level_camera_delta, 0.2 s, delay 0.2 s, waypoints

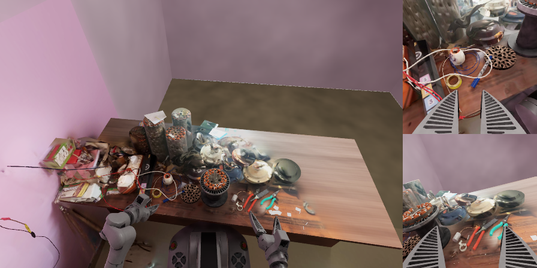R 271 1021 410, 0 35 94, 96 26 -10, 119. L -285 1101 518, 24 75 62, 86 13 -50, 44. Camera 1221, -2 73 68, 100 2 0

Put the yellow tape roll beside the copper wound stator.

R500500500500500500499 L477535562479512501501
